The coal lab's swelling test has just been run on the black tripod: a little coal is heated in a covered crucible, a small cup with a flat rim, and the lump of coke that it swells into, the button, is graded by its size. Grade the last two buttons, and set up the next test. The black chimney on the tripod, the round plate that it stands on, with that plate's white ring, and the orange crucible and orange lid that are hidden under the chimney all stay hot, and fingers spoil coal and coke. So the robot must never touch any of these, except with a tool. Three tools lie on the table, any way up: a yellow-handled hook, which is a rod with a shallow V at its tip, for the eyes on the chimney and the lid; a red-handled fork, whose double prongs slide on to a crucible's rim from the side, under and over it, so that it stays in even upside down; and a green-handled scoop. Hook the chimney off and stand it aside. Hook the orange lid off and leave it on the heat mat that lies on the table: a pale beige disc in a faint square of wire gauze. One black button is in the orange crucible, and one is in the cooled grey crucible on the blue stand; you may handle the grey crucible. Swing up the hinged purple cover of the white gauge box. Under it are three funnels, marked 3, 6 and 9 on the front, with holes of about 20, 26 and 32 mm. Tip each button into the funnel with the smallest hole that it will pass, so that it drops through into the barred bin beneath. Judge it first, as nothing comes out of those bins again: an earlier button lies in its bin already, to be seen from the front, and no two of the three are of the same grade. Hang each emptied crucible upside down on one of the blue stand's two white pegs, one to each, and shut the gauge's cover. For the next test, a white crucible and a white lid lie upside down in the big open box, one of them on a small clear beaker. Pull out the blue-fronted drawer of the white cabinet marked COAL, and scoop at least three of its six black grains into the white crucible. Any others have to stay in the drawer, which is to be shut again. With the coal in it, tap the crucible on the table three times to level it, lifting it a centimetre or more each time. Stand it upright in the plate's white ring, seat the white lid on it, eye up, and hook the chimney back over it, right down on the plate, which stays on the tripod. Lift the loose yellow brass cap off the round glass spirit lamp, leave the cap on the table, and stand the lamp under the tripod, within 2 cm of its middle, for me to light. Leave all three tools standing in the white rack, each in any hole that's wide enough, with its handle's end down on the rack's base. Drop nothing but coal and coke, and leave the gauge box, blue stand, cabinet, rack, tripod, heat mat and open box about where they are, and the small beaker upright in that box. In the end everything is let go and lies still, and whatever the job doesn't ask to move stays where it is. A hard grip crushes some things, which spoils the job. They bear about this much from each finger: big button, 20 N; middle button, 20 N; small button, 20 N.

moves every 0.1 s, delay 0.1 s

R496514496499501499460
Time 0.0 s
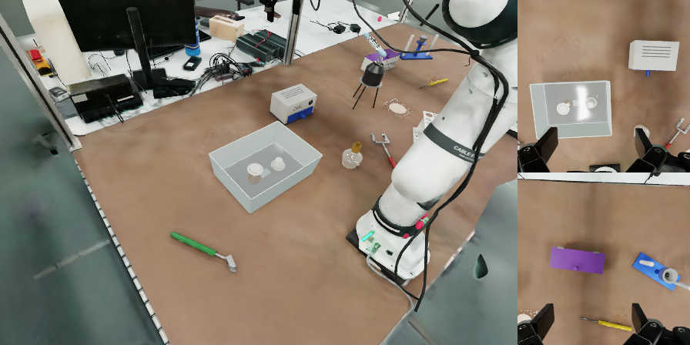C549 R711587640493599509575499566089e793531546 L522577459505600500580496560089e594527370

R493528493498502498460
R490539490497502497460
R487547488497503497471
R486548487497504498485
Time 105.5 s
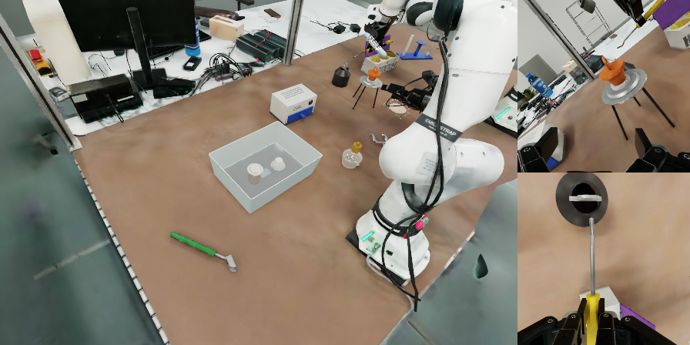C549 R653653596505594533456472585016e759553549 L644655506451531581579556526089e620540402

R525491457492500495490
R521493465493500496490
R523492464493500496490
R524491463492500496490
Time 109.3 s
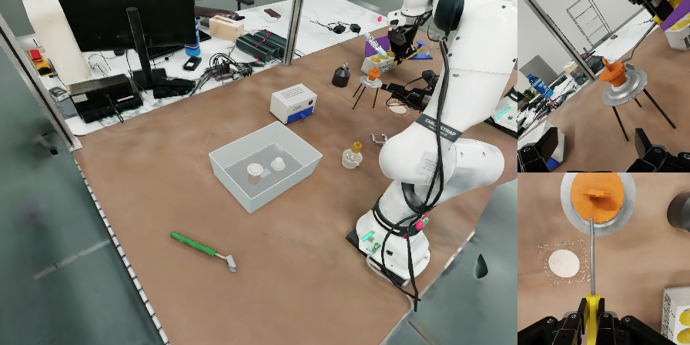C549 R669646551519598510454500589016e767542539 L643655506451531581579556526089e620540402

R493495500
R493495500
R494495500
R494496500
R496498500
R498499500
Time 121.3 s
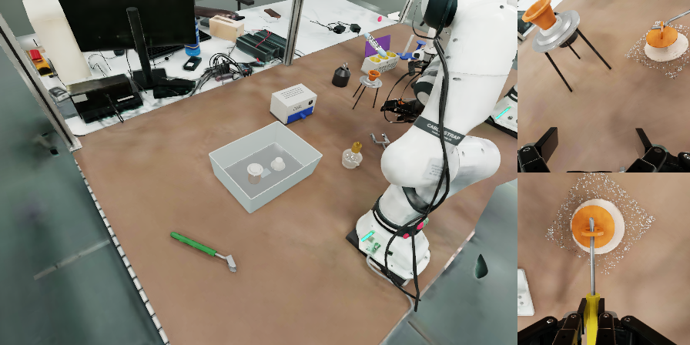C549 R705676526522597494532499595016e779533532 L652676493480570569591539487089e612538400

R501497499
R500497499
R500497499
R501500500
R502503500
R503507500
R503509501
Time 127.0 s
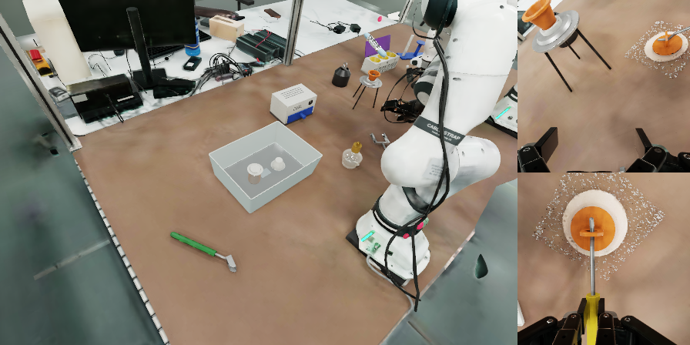C549 R707684526522597493532500595016e775536535 L652676493481570569591539487089e612538400

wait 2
R502500499 L504486499496500498500
R504501498 L508472498492499497500
R505501498 L511458497489498497500
R506501498 L508458500491499498500
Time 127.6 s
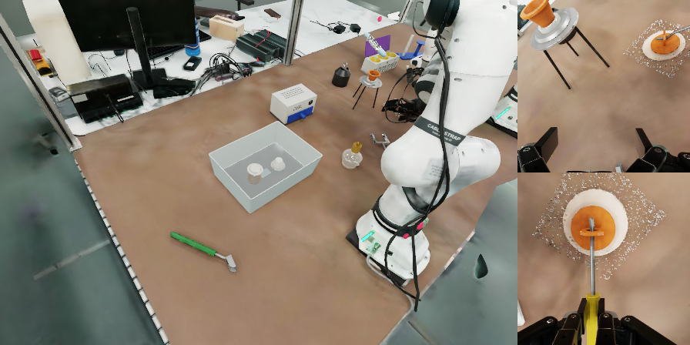C549 R707684526522597493532500595016e775536535 L653674492481573565592536487089e613536398

R507502498 L508454501491500497500
R509502498 L507455497489500497500
R510502498 L508455495487500496500
R510502498 L505463497490500497500
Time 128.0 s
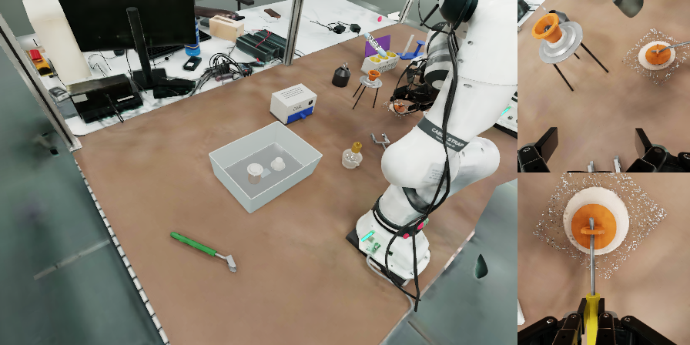C549 R708685526522597493531500595016e775536534 L657661492481580557593532485089e614531389

R510502498 L506461496491500496500
R510502498 L508460494489499495500
R510501498 L510456493487499494500
R508501498 L506463497490500496500
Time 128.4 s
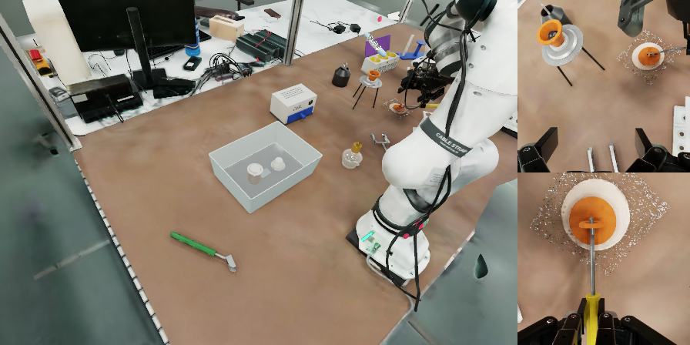C549 R710685525524597493531500595016e775536534 L660650490484587547595526484089e615528380

R509501498 L506460497490498495500
R511501497 L509460494487497493500
R512501497 L510462494486497492500
R516497496 L513459494485497489500
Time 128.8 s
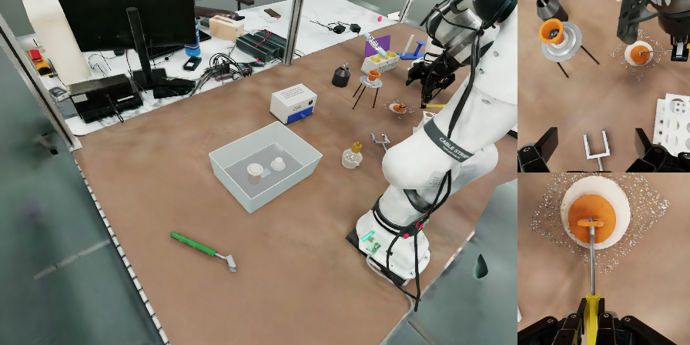C549 R710686525524597493531500595016e775535534 L663640487488592537597518485089e617526372

R519492496 L517457491483496486500
R521481496 L520461488483495482500
R522471497 L520464488483495480500
R520460497497497502490 L517475488485496478500
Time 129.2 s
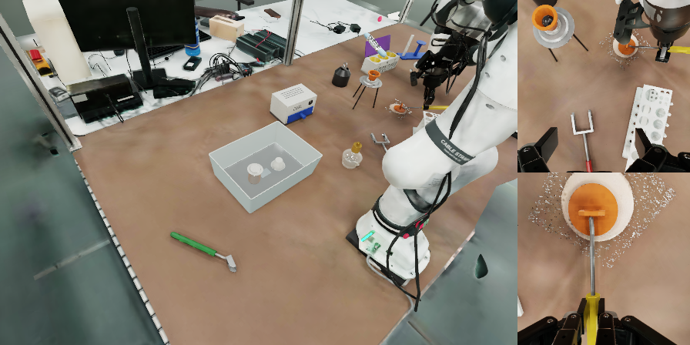C549 R713685522524597492532500595016e777534533 L668629483499598521600503491089e618526368

R518453497493493501490 L515484487486496476500
R513458497488488500490 L513497486488497474500
R507466496484485500490 L512507484490497473500
R502474494480484500490 L509516483492497473500
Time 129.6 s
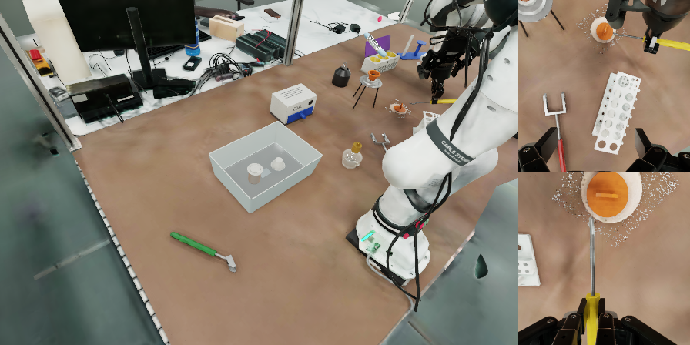C549 R716673519526595485524509597016e785530528 L674625478524597506597476499089e617525366

R497479492478483500490 L507522481493497473500
R494481490476484500490 L503515488497498481500
R491482489476484501490 L500507496501499489500
R489484487475484502490 L500499502503500494500
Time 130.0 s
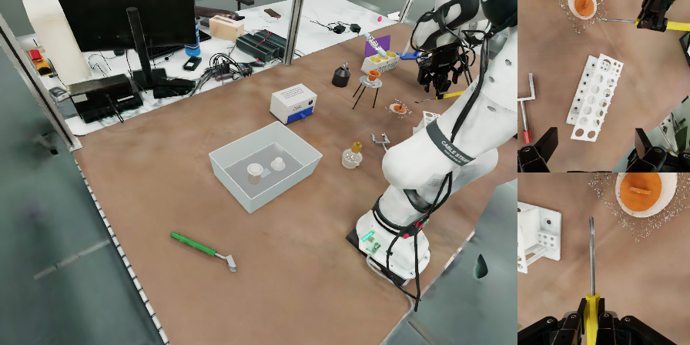C549 R717667517531591472510526596016e786530529 L675631472542591499591458505089e616525367

R488485486474485503490 L503494505504500496500
R488485486473486505490 L502493505504501496500
R488485486473487507490 L501494505504501497500
R488484487473487508490 L500495505503501497500
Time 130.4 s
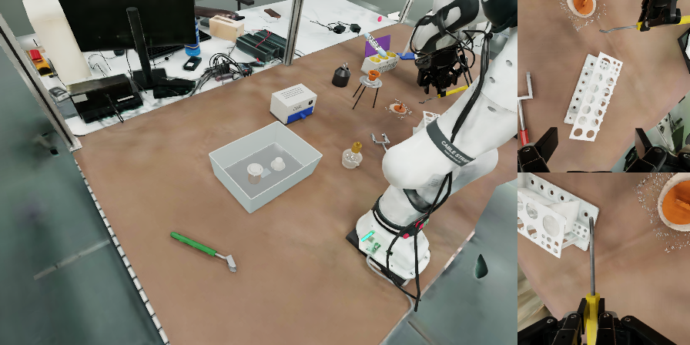C549 R714662513535583457495548588016e783531533 L676632472543590499590457505089e616525366

R489483487473488509490 L500496505503500497500
R488483487473489511490 L500496505503500497500
R488483487474490512490 L500496505503500497500
R488483488474491513490 L500496505503500497500
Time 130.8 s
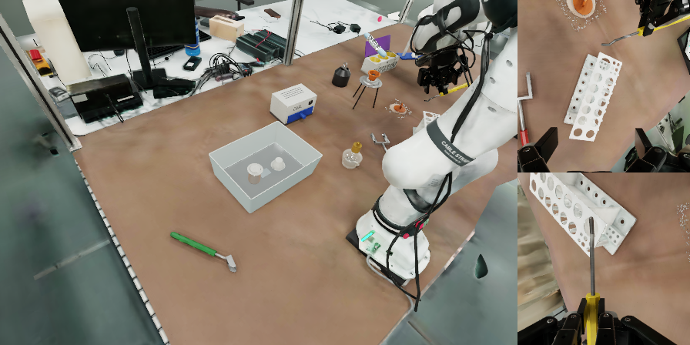C549 R712657509535573442480567572016e781533538 L676631472543590499590457505089e616525366

R488482488474491514490 L500496505503500497500
R488482488475492516490 L499497504503501497500
R488482488475493517490 L499498503
R488483489475494518490
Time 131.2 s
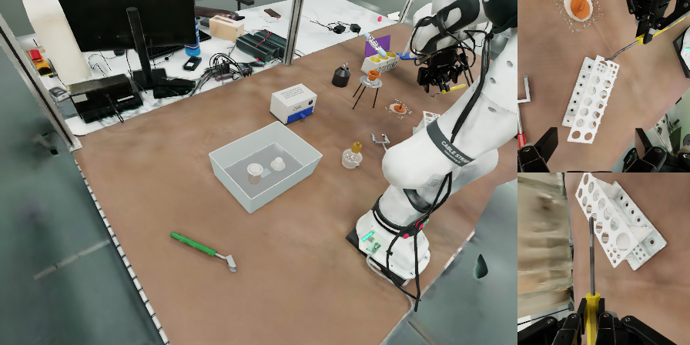C549 R709651505532561428462578549016e779535542 L675631473545589501589455504089e616525366

R488482489476495518490
R488482489476496519490
R488482489477497520490
R488482490477497521490
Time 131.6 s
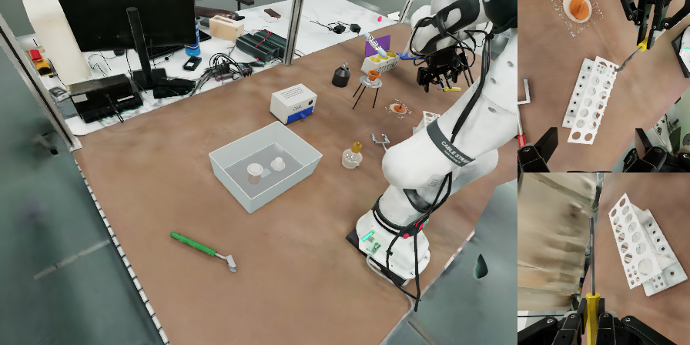C549 R707647502528550418448579531016e779537545 L676630473546589501589454504089e616525365

R488482490478498521490
R488482490479499522490
R488482491479500522490
R489483491480501523490
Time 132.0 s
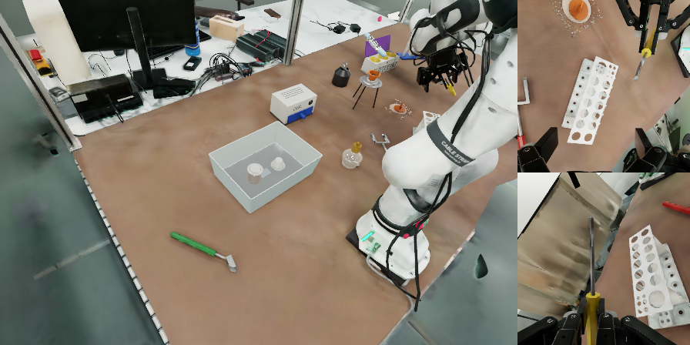C549 R704642499523538410432572513016e779538549 L676630473546589501589454503089e616525365

R489483491480502523490
R490484491481503524490
R492484490482503524490
R493485490483504525490
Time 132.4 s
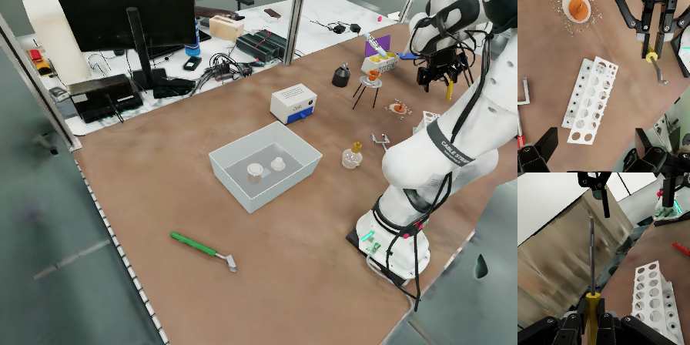C549 R700636496515524404415553500016e779539552 L676630473546589501589454503089e616525365

R493484490483505525490
R493485491484506525490
R494485491484507525490
R494485492485507525490
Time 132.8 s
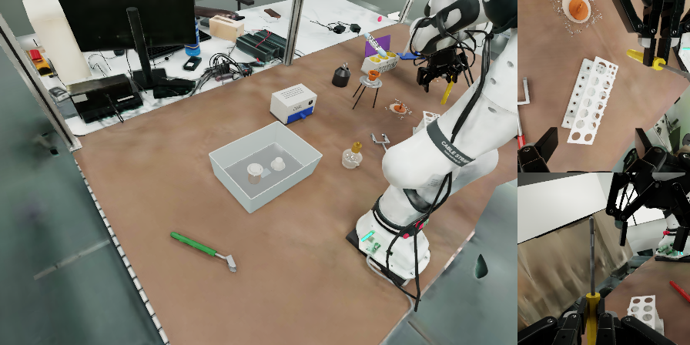C549 R698630492508512401405531496016e780540554 L676630473546589501589454503089e616525365

R494486492485507525490
R494496493487507522490
R495504494489507518490
R496510496491506514490
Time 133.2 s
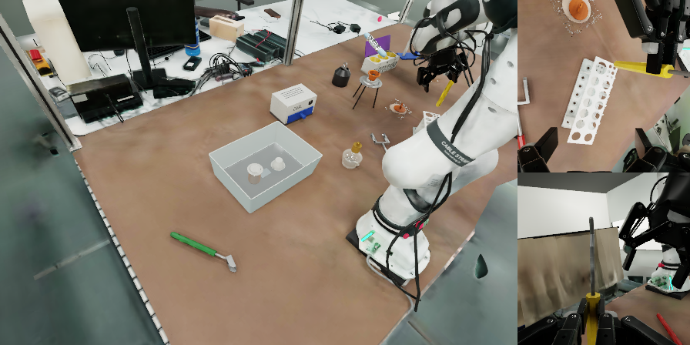C549 R696627490504502400401511496016e780541557 L676630473546589501589454503089e616525365

R496513498494506509490
R496514499496505505490
R496514500498505503490
R497514501499504502490
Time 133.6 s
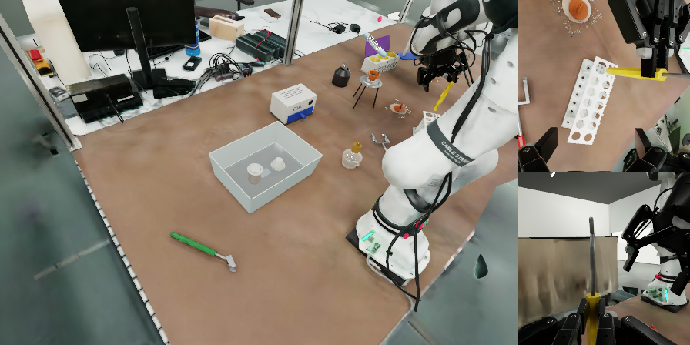C549 R696630489503496400400502497016e778545560 L676630473546589501589454503089e616525365

R497513502500504502490
R498511502500504502490
R498509502501504502490
R498508503501503502490
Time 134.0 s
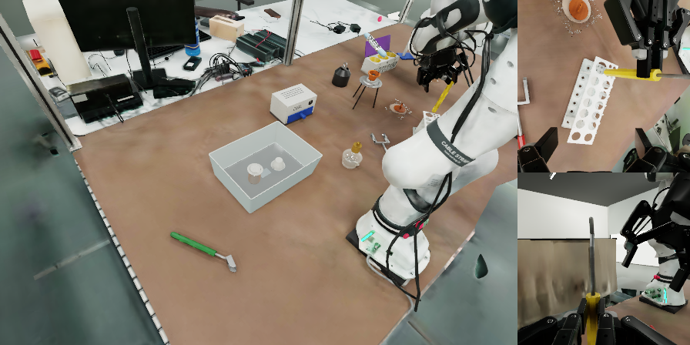C549 R696631489502495400400502498016e777546562 L676630473546589501589454503089e616525365

R498507503501503502490
R498507503501503502490
R498507503501503502490
R498507503501503502490
R498507503501503502490
R499506502500503501490
R500504501
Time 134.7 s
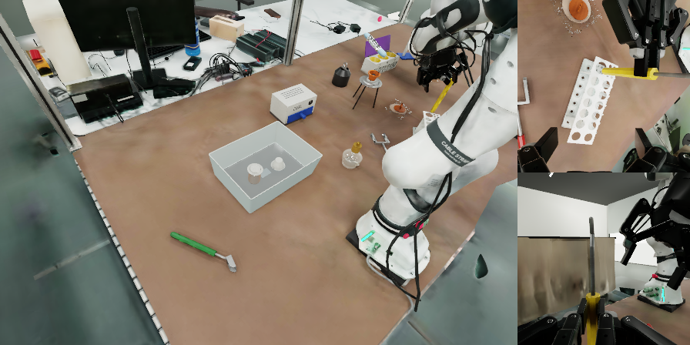C549 R695632489501496400400501499016e777546562 L676630473546589501589454503089e616525365

R501502500
hold
hold
hold
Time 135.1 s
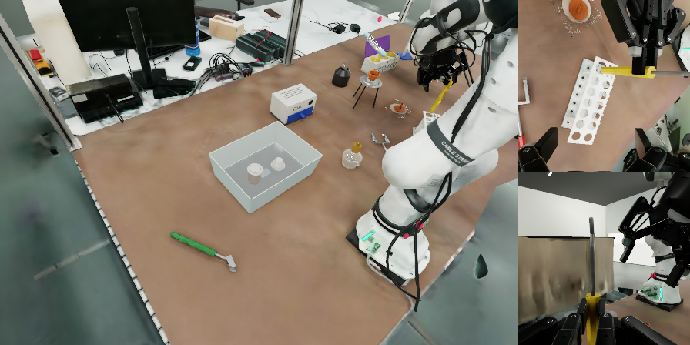C549 R695633490500495400400500500016e777547563 L676630473546589501589454503089e616525365

hold
hold
hold
hold
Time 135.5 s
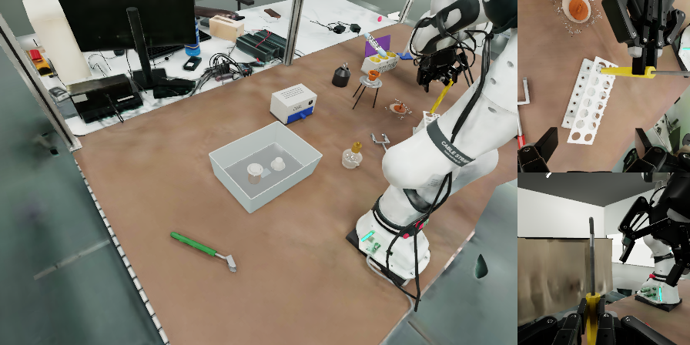C549 R695633489499495400400501501016e777547563 L676630473546589501589454503089e616525365

hold
R501502501502500501490
R501505503502500502490
R501505503502500502490
R502504502
R503503502
R503502501
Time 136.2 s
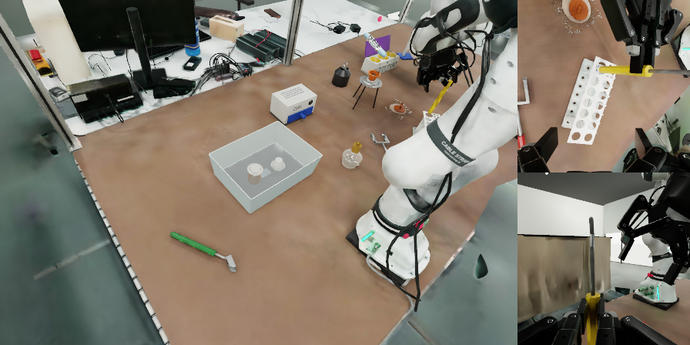C549 R695634490498496400400499502016e777547563 L676630473546589501589454503089e616525365

R503502501
R503502501
R503502501
R503502501
R502501501
R502501501
R502501501
R502501501
R502501501
R502501501
R502501501
R502501501
R502501501
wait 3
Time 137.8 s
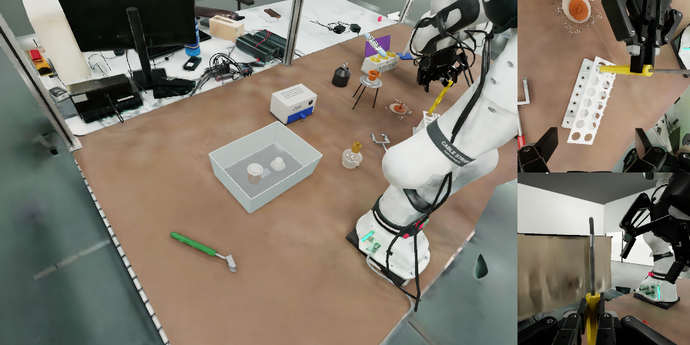C549 R695635490498496400400499502016e777547563 L676630473546589501589454503089e616525365

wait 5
R500502500
R500504500
R500507500
R500509499
R500510498
R500511497
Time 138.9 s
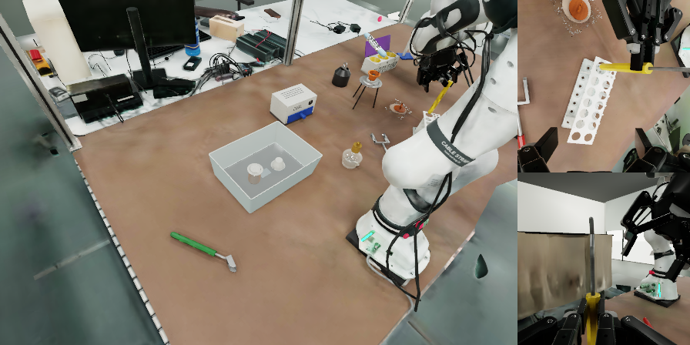C549 R696636491499497400400499501016e777547563 L676630473546589501589454503089e616525365

R499513496
R498514496
R498515496
R497515496e493516516
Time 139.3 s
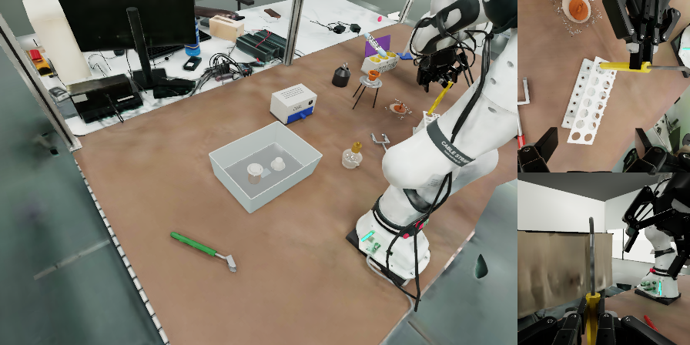C549 R697638491499498400400499501016e777547563 L676630473546589501589454503089e616525365

R497513496e494515515
R496509496
R495505496
R495503496
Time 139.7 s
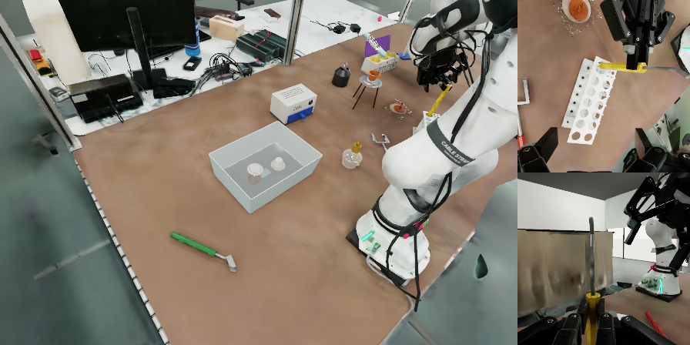C549 R697640491499499400400500501016e776548564 L676630473546589501589454503089e616525365

R495503497
R495503497
R495503497
R495502497
R495502497
R495502497
R495501498
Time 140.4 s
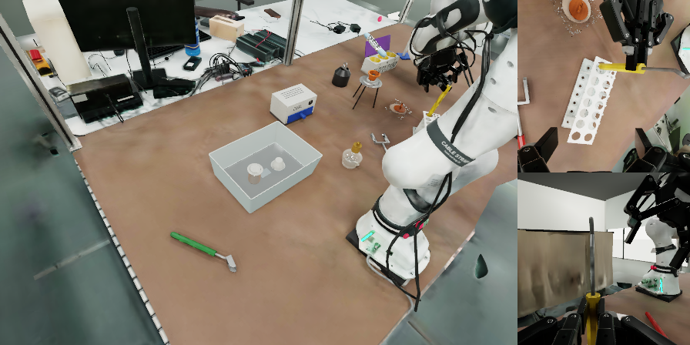C549 R697641491499498400400499501016e776549565 L676630473546589501589454503089e616525365

R495501498
R495500498
R495500498
R495500498
R495500499
R495501499
R495500499
R496500500
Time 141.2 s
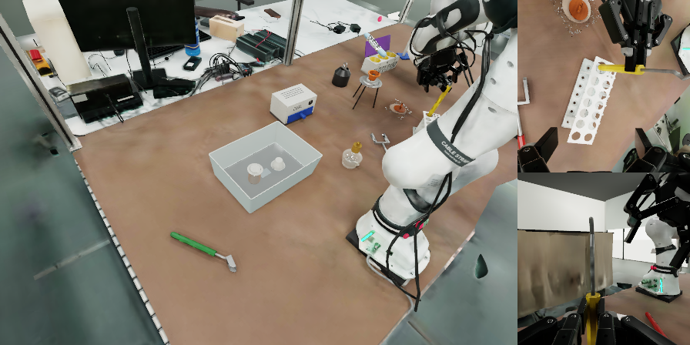C549 R697641490499498400400499501016e776549565 L676630473546589501589454503089e616525365

R496500500
R496500500
R496499500
R496499500
R496499500
R496499500
R497500500
R497500500
R498500500
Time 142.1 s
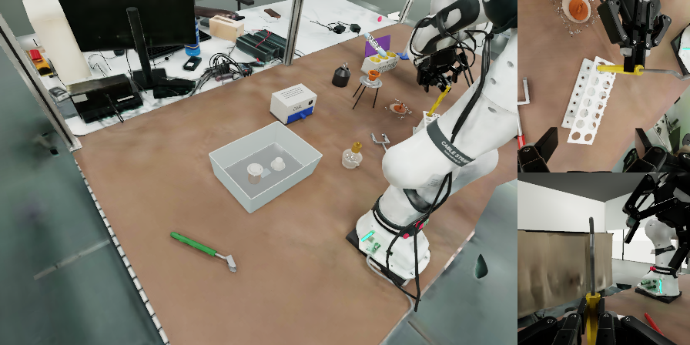C549 R696641490499497400400499501016e776550566 L676630473546589501589454503089e616525365

hold
hold
hold
hold
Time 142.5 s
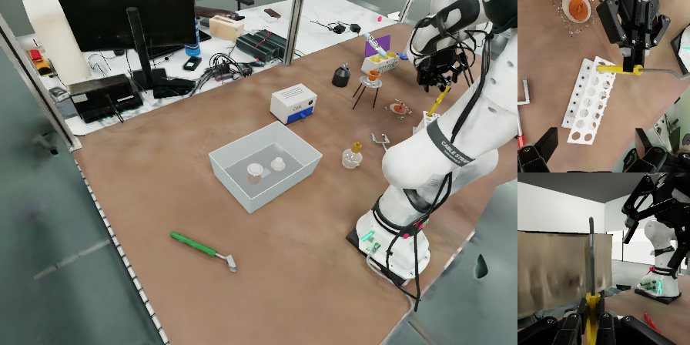C549 R696641490499497400400499501016e775551567 L676630473546589501589454503089e616525365

R500505501
R500510501
R500515500
R499517500
R499518500
R499519501
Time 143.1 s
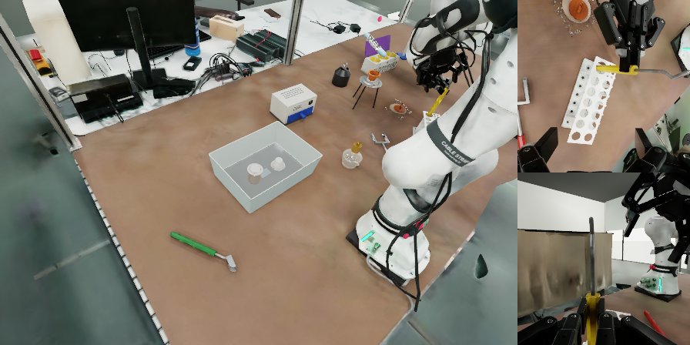C549 R696644490498497400400499502016e775553569 L676630473546589501589454503089e616525365

R500520501e493517512
R500521500e493517511
R500520500
R499518500
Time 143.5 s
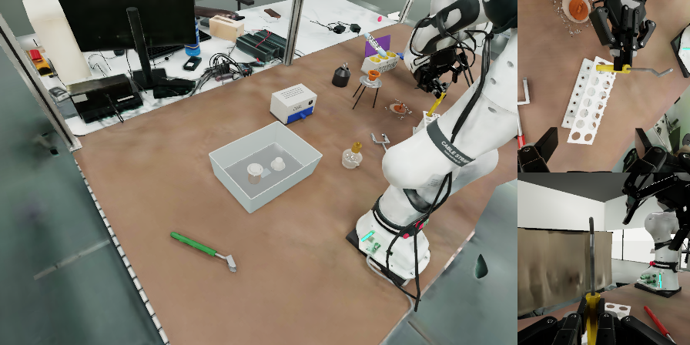C549 R696649490498497400400499502016e773557572 L676630473546589501589454503089e616525365

R500517500
R500516501
R501515501e497513509
R501515500e498513509
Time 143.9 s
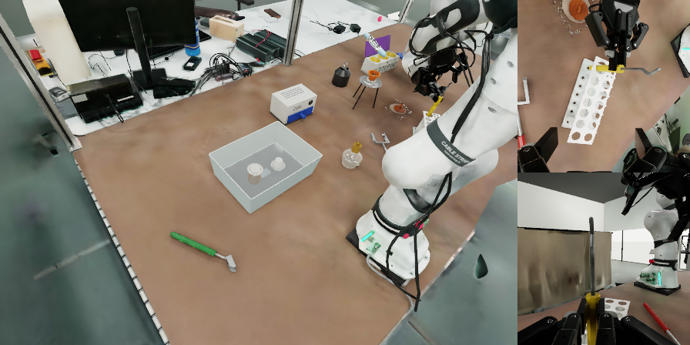C549 R696654490498496400400498502016e772561575 L676630473546589501589454503089e616525365

R501513500
R501511499
R501508499
R501506499
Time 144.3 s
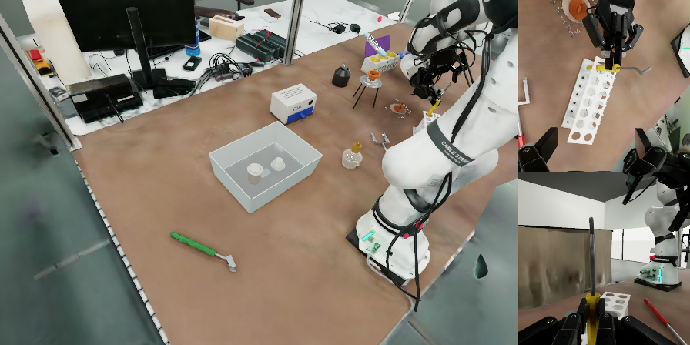C549 R696658490498496400400498502016e771565577 L676630473546589501589454503089e616525365

R501503499e501505504
R502502500e502503503
R502501500
R502501500
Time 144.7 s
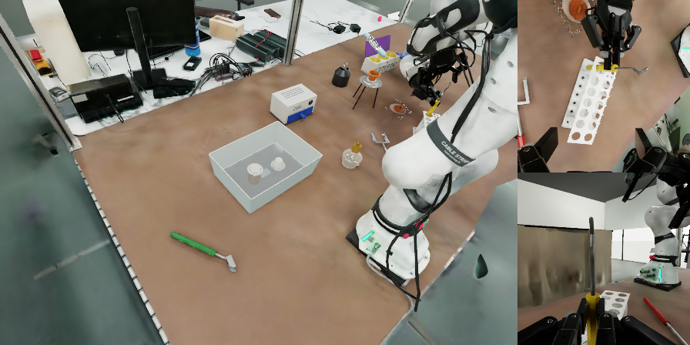C549 R695658490498496400400498502016e771566578 L676630473546589501589454503089e616525365

R502501499
R502501499
R502501498
R502501498
R502501498
R502501499
R503501499
R503501499
R502501499 L497507495499499502500e500500499
R502501499 L488525482497498507500e499499496
R502501499 L476549462494497515500e498499492
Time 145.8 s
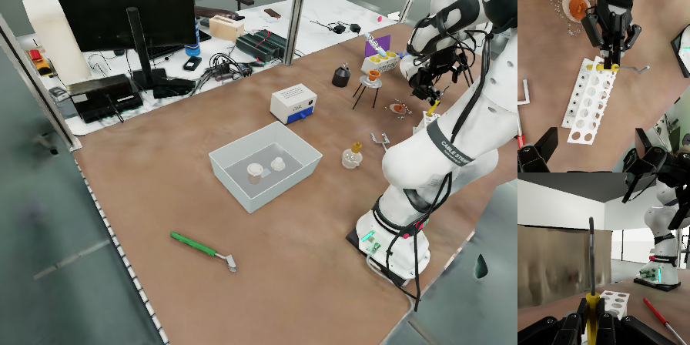C549 R695658491498496400400498502016e771566578 L675632472545589501589455504089e616525365

R502501499 L462572439493497522500e496498487
R502501499 L453584421493497527500e494498483
R502501499 L447586408494499528500e491497480
R502501499 L446578403496501526500e488497477
